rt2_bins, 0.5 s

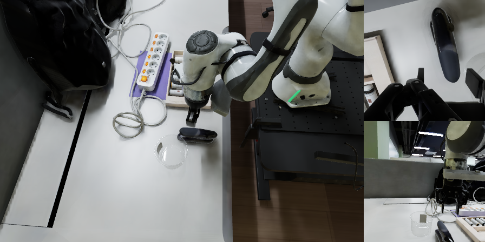R 371 189 131, 0 2 -100, 22 98 2, 59. Camera 383 585 875, 4 -45 -89, -100 -7 -1

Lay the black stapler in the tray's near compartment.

0 125 139 125 127 127 151 86
